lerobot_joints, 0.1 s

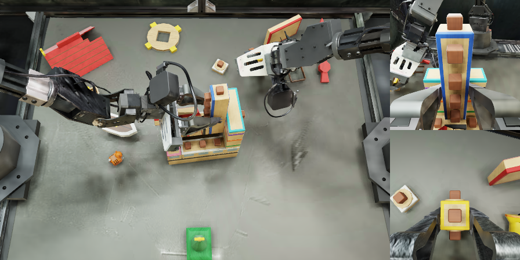R joints -24 12 33 132 -32 87, 253 -133 44, 48 17 -86, 30 -95 -2, 31. L joints 4 6 44 -6 -34 6, 56 -24 162, 13 -96 -25, -99 -14 0, 31. Camera -267 12 839, 38 0 -92, 1 -100 0
{"right_j1.pos": -24.4, "right_j2.pos": 11.5, "right_j3.pos": 32.9, "right_j4.pos": 131.5, "right_j5.pos": -31.8, "right_j6.pos": 87.4, "right_grip.pos": 57, "left_j1.pos": 3.7, "left_j2.pos": 5.5, "left_j3.pos": 43.9, "left_j4.pos": -5.7, "left_j5.pos": -33.9, "left_j6.pos": 5.8, "left_grip.pos": 57}

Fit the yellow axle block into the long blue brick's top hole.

{"right_j1.pos": -24.2, "right_j2.pos": 9.3, "right_j3.pos": 31.5, "right_j4.pos": 134.7, "right_j5.pos": -34.0, "right_j6.pos": 83.5, "right_grip.pos": 0, "left_j1.pos": 3.7, "left_j2.pos": 5.5, "left_j3.pos": 43.9, "left_j4.pos": -5.7, "left_j5.pos": -33.9, "left_j6.pos": 5.8, "left_grip.pos": 0}
